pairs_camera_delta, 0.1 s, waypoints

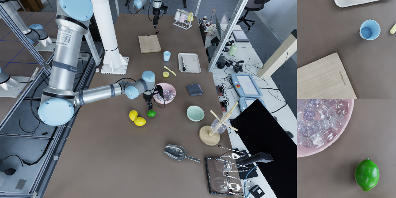R -3 44 1050, -1 57 82, 26 79 -55, 76. L 74 -718 1349, 0 57 82, -27 79 -55, 78. Camera 1002, 0 -58 -82

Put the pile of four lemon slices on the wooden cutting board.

R: position x=-3 y=+38 z=-5 rotation rx=-0.3 ry=+0.3 rz=-0.3 grip=+1 | L: position x=-1 y=+0 z=+0 rotation rx=-0.5 ry=-0.2 rz=-0.1 grip=-1
